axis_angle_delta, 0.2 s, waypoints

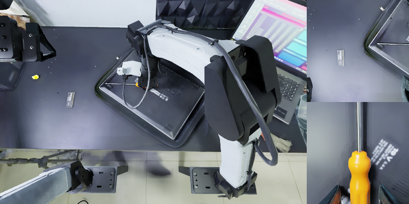R 341 30 46, -1 13 -99, 100 -5 -1, 41. L 274 277 303, 46 0 -89, 2 -100 2, 98. Camera 55 2 557, 38 0 -93, 1 -100 0

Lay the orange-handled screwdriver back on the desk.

right gripper: 1.1
left position: 0.0 0.0 0.0
